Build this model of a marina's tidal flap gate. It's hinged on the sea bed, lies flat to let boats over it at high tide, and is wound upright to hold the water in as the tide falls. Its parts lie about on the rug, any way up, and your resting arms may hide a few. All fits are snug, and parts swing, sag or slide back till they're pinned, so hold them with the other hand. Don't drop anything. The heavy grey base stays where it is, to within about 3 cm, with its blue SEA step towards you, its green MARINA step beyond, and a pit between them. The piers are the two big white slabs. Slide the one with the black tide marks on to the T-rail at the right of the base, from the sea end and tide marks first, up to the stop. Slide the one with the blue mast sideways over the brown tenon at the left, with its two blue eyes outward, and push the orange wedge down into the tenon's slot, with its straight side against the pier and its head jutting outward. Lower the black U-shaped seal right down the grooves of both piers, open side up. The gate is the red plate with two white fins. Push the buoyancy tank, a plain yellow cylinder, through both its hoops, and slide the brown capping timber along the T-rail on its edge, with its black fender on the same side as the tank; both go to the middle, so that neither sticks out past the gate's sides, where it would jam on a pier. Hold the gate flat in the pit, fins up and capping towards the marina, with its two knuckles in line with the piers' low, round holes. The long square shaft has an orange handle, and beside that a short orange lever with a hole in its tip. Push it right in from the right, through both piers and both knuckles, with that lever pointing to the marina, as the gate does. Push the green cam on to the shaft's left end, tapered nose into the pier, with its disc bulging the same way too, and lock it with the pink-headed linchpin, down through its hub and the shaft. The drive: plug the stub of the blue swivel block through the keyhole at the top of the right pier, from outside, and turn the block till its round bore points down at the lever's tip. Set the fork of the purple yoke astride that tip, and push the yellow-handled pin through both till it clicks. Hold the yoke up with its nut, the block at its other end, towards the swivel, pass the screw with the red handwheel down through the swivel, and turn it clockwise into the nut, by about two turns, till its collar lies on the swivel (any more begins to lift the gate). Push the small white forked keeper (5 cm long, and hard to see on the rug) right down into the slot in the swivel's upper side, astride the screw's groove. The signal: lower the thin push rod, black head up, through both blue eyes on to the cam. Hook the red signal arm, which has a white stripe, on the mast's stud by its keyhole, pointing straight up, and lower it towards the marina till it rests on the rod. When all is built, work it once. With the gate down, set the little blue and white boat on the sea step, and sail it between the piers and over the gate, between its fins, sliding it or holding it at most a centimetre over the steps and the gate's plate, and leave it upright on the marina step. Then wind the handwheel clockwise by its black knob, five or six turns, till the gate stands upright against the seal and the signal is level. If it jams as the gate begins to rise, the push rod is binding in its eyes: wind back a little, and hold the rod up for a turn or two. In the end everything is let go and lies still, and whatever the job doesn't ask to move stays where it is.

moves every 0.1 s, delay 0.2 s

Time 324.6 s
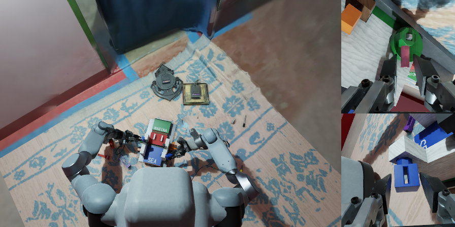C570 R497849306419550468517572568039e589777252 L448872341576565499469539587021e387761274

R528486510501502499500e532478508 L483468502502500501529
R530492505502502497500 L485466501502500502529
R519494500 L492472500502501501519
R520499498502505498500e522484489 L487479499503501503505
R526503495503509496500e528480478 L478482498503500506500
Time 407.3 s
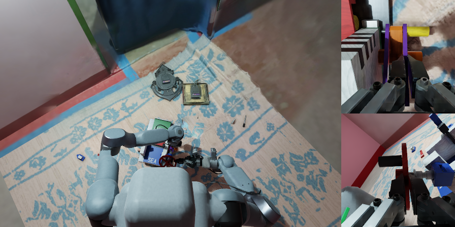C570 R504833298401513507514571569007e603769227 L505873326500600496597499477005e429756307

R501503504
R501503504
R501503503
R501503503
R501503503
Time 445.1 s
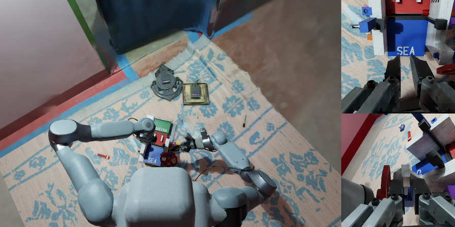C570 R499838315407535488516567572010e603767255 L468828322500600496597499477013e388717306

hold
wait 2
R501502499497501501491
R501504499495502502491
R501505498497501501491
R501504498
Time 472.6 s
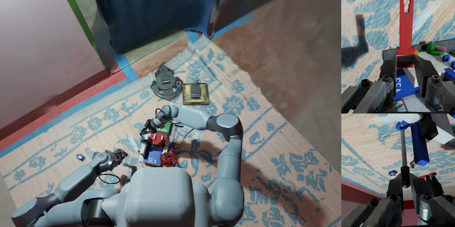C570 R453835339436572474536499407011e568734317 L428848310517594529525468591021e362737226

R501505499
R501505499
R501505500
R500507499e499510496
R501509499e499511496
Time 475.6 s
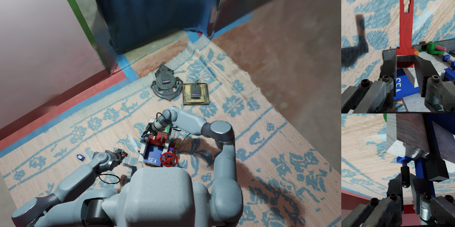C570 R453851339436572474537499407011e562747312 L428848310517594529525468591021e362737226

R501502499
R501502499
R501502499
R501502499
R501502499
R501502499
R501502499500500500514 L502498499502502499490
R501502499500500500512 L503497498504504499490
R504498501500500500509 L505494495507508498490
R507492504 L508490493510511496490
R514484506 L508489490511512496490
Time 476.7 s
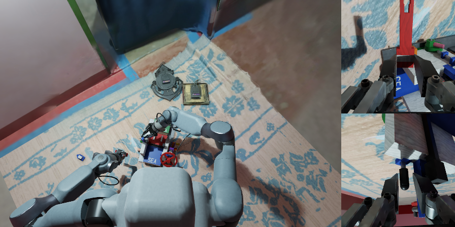C570 R454852339436572474537499407021e563746312 L429847310521592534530461587021e360732226

R518477508 L508490489511513496490e492471499
R518473507498500500516 L508490489511513496490e494473502
R515471504497500501516 L507490489511512496490
R509472494492502502511 L507490489511513497490
R505473485488503502500 L506491489511513497490
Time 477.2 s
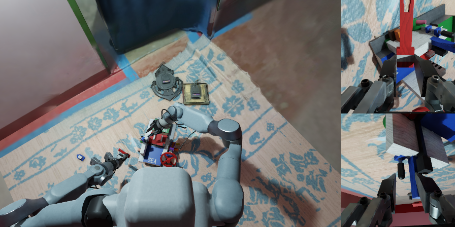C570 R463841341436571471536495407036e571742312 L435839306539579548545438564021e356717227

R499474477485502503500 L506491489511513496490
R496473474483503503500 L505492488511513496490
R497474474482504503500 L505493489511512497490
R498475472482503503500 L505493490511512497490
R497476473482503503500 L506491490511512496490
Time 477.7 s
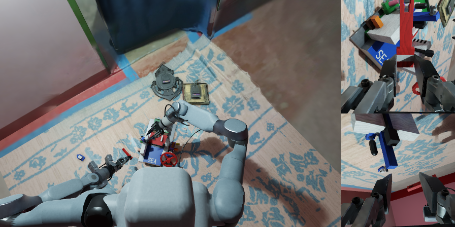C570 R464830330432559457531471410037e576741311 L439833302555565553552424539021e355711231

R496475473481503503500 L504491491511512497490
R497475472481503503500 L505492491511512497490
R498475473482504503500 L505491491512513496490
R498475472482504503500 L505491492512512496490
R497475471482503503500 L504491494512512497490
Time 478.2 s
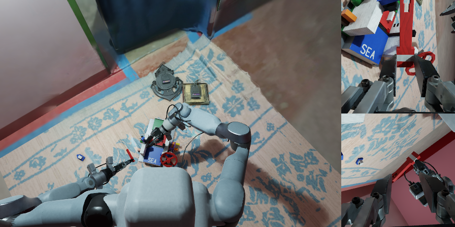C570 R463817314426537444527440425037e580744307 L445826296573546550551414504021e355713229

R497475473483502503500 L506490493512512496490
R497477476484502502500 L505491495511511496490
R498485486490502502500 L501496497506506498490
R499490490494501502500 L502495498508507498490
R499490492494501501500 L506490493511512497490
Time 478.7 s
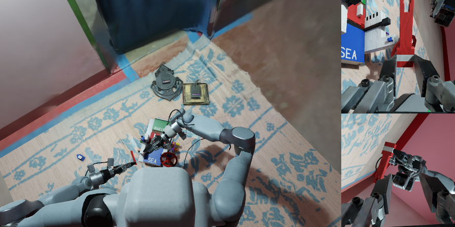C570 R462808303423521440526424440037e584747303 L448822293584534543545413481021e356718226

R499492495497501501500 L505490495512511497490
R500496499 L504492496510510497490
R500497501 L503495497507507497490
R500498501 L502496499506505498490
R499498502 L503496497506505499490
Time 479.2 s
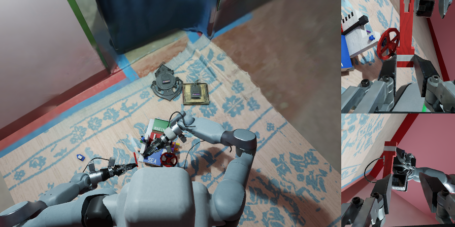C570 R462806300422517440526422444037e586748302 L452816290592522531534416457021e358723224

R499498502 L503495497506505499490
R500498502 L502495497505506498490
R499497501 L501498499503503499490
R499497501 L500499500503502499490
R499498502 L502497498504504499490
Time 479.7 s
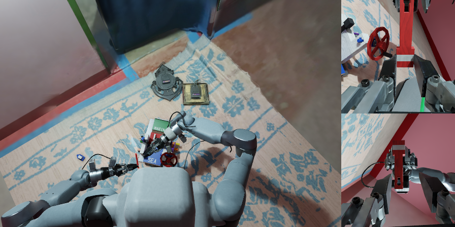C570 R462806300422517440526422444037e586748302 L453814288595517524528420447021e359726223

R500498502 L500498500502503499490
R500498502 L499499501
R499497501
R499497501
R500498501
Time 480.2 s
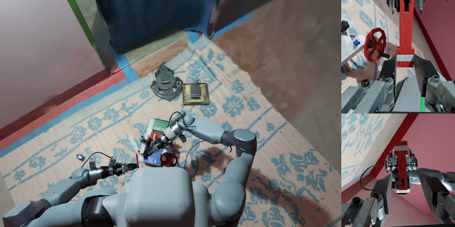C570 R462805300422517440526422444037e586748302 L454813288597515521525421444021e359728223

R500498502
R500498502
R500498502
R500498502
R499498501
R499498501
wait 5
R494501498500500500490
R488502496499500500490
R484502492499500500493
R486504492
R489502493
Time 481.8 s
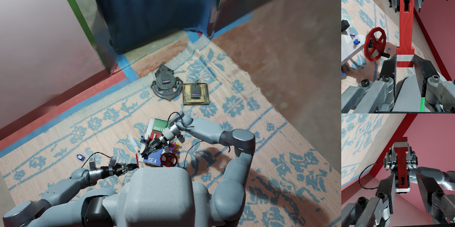C570 R457806299422517440526422444028e584749302 L454813288597515521525421444021e359728223

R492501495
R494501495
R494502495
R493501494
R494501494
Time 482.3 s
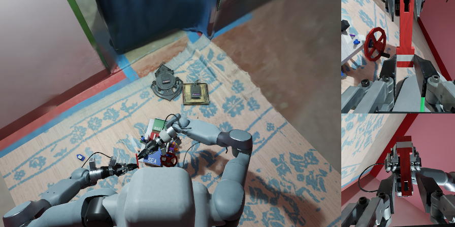C570 R453807297422517440526421444028e582751302 L454813288597515521525421444021e359728223

R495501494
R494501495
R496500496
R498500498
R500500499499500500472
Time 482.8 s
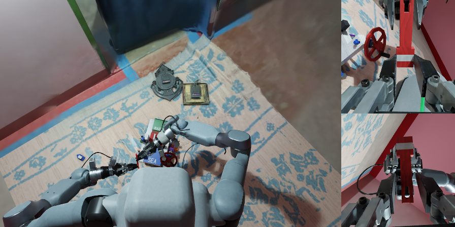C570 R451807295422517440526422444028e581752302 L454813288597515521525421444021e359728223

R500500499499500500472
R500501499500500500484
R500501499500500500487
R500501499500500500487
R500501499500500500487
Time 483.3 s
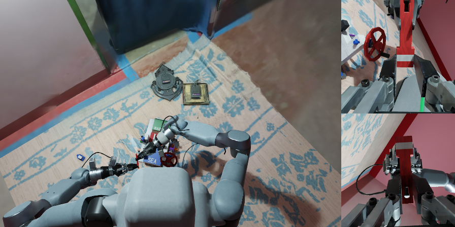C570 R451807295422516440526421444014e580752302 L454813288597515521525421444021e359728223

hold
hold
hold
hold
L500500500500499500514
L500500500500499500512
L500500500500500500510
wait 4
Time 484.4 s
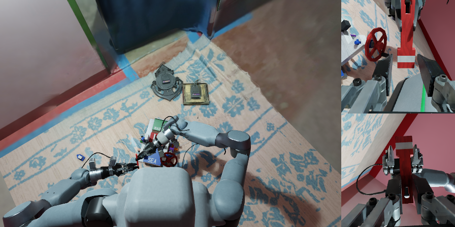C570 R451807295422517440526421444014e580752302 L454813288596515522525421444032e359727224

L496499499
L491498498
L481498497501500501500
L475497496
L476499498503498504500
L480500501506497507500
R502498507500501503490 L488500503509496509500
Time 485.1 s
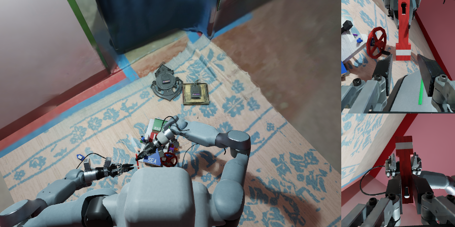C570 R451807295422517440526421444014e581752301 L444812287595518524529425441032e357719228

R504497513501503505490 L494500506512496510500
R505500522500508506490 L497499505512496510500
R506499526499512507490 L497499506512496511500
R503502524496515505490 L498499505512496511500
R499503519494517503490 L498499504511496510500
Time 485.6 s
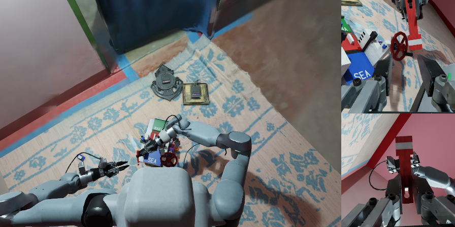C570 R452806302415509448528424441014e583754298 L439812292588529536547445430032e354706236

R497504514493518502490 L498499504511496510500
R496503512493518501490 L497499505512496511500
R495502510492518501490 L497499506512495510500
R494501508492518501490 L496498511514494511500
R493503505492517499490 L496496514516494512500
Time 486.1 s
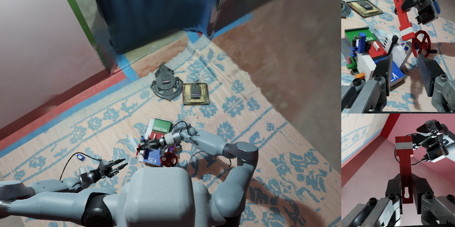C570 R450808312402502482509417446014e591761285 L436813295578539549561473425032e354698243

R492503503492517498490 L497495514517493512500
R492502501493517498490 L498495511514494509500
R493502499494514499490 L498497506510496506500
R494500498495510499490 L498499504507497505500
R495500501495510499490 L499499502504498503500
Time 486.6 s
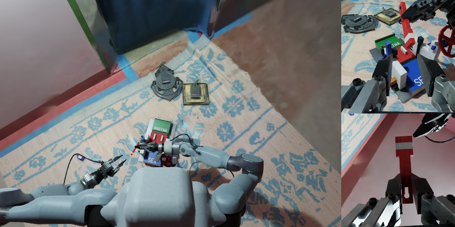C570 R447811314401506510490411456014e596765274 L433813301565539565570504428032e354698239

R495501503495511499490 L500500501503499502500
R495502500495510499490 L499500501503499502500
R495500500496508499490
R496499500497506499490
R497499500499503500490
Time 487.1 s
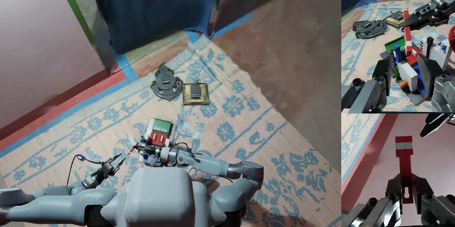C570 R445813315404510526481408465014e596768268 L432812302563538568570510430032e354699239

R499499500
hold
hold
hold
L505503504500500500489
L510506508500500501489
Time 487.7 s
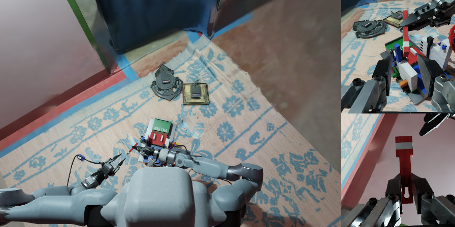C570 R444812315405510528481408467014e596769267 L433813301562538568571510430031e354700239

L512506511500500500492
L511504512
L509504510
L504502507
L503502506
